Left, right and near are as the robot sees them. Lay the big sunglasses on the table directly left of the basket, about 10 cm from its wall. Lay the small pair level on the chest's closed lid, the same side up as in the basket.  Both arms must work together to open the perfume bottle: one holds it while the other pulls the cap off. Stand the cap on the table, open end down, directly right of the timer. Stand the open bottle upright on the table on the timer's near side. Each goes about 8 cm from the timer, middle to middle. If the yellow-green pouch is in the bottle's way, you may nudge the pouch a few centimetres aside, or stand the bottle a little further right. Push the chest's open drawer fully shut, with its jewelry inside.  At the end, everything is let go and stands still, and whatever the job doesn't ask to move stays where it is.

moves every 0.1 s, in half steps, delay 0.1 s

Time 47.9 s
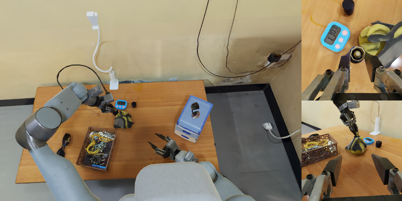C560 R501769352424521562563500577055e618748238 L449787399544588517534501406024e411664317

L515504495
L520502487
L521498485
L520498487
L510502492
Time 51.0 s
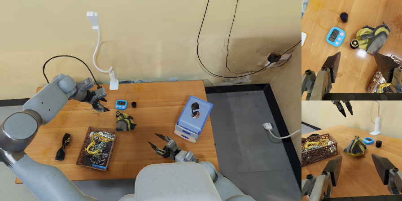C560 R501769352424521562563500577055e618748238 L444762393544588516535500406059e403649304

hold
hold
hold
hold
hold
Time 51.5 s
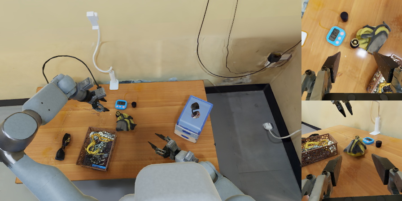C560 R501769352424521562563500577055e618748238 L443762393543589517535500406059e403649304

hold
hold
hold
hold
hold
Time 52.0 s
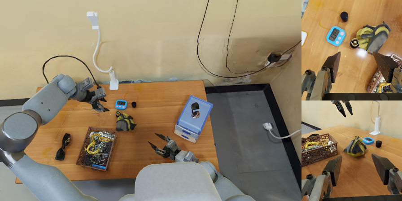C560 R501769352424521562563500577055e618748238 L443762392543589517535500406059e403649304

hold
hold
hold
hold
hold
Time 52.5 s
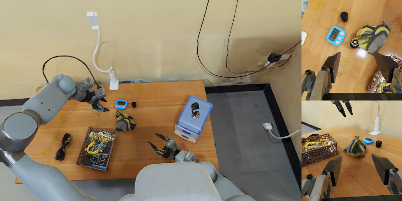C560 R501769352424521562563500577055e618748238 L443762392543589517535500406059e403649304

done
